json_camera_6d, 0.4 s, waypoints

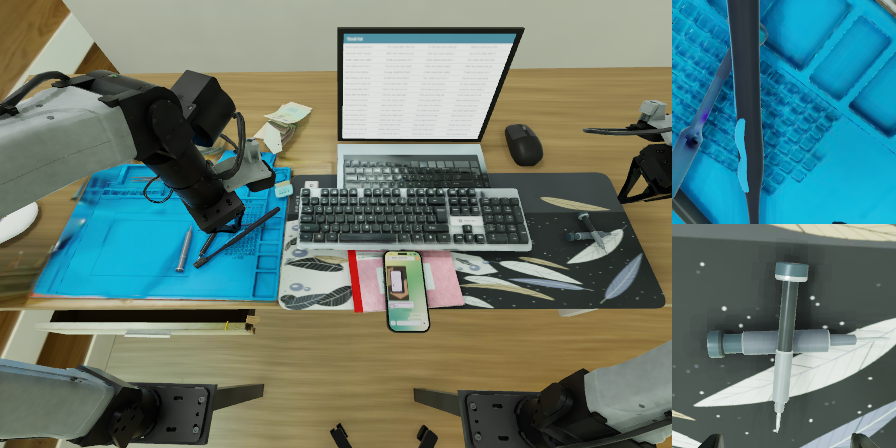R 493 -48 492, 2 44 90, 100 -7 1, 37. L -180 -8 509, 7 42 90, 61 70 -38, 33. Camera 551, -1 -45 -89
{"right": {"position": [0.493, -0.048, 0.492], "rotation": [-0.067, -0.893, 0.445, 0.998, -0.068, 0.014], "gripper": 0.037}, "left": {"position": [-0.180, -0.008, 0.509], "rotation": [0.788, -0.579, 0.207, 0.611, 0.697, -0.376], "gripper": 0.033}}

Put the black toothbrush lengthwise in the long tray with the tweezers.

{"right": {"position": [0.493, -0.048, 0.492], "rotation": [-0.067, -0.893, 0.445, 0.998, -0.068, 0.014], "gripper": 0.038}, "left": {"position": [-0.196, 0.017, 0.546], "rotation": [0.798, -0.592, 0.108, 0.587, 0.724, -0.362], "gripper": 0.033}}
